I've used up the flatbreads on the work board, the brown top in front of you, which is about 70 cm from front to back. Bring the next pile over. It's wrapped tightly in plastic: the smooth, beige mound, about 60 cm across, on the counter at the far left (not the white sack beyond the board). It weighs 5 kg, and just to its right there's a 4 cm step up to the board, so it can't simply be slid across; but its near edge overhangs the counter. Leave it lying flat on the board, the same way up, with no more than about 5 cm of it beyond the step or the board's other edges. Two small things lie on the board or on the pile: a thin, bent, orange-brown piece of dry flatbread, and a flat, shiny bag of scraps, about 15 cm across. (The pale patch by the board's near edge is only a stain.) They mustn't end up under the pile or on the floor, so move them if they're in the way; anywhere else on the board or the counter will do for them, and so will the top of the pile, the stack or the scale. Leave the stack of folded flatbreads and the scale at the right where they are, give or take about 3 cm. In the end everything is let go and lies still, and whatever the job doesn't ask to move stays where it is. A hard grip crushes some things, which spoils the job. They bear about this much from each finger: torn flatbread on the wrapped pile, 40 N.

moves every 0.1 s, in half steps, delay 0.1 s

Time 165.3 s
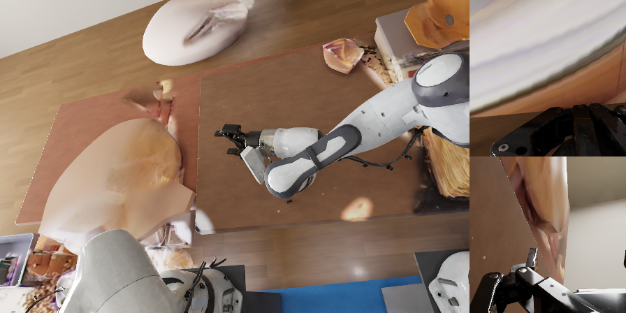C558 R429686367407522528485404524088e574629333 L319726286535502594594500465000e359623206

L499442514506500498500e506470480
L497428518508500499500
L494424520508502499500
L494420520508502497500
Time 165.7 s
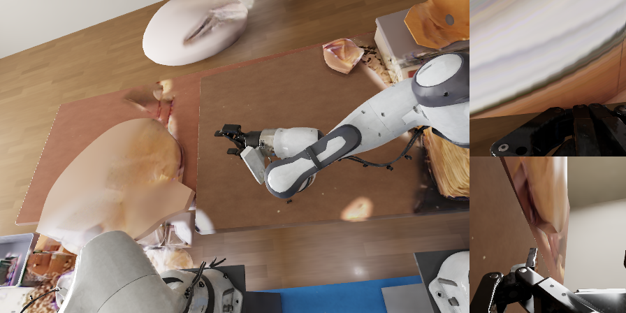C558 R429686367407522528485404524088e574629333 L319721286535503594594500465000e360618203

L494414520510500497500
L496408522510500497500
L494410522508500499500
L494412522508500499500e514454479
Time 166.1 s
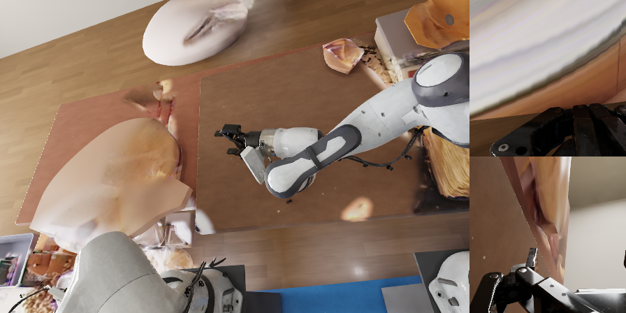C558 R429686367407522528485404524088e574629333 L319711287535503594594500465000e360610201

L496412524508500497500e516460477
L498410524510500497500
L500412526510500497500
L506418525510500497500
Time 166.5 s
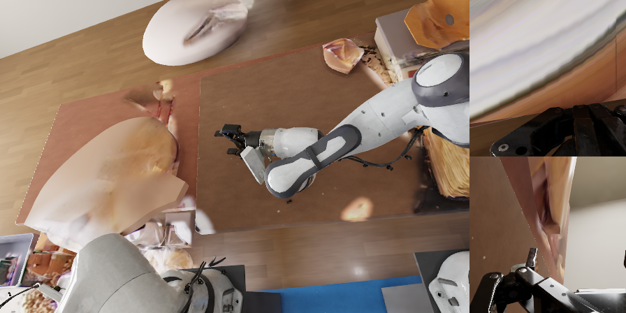C558 R429686367407522528485404524088e574629333 L319702289535504594594500465000e363602197

L510422525510498497500
L522430526510498499500
L528434526510498499500
L538438527510498499500
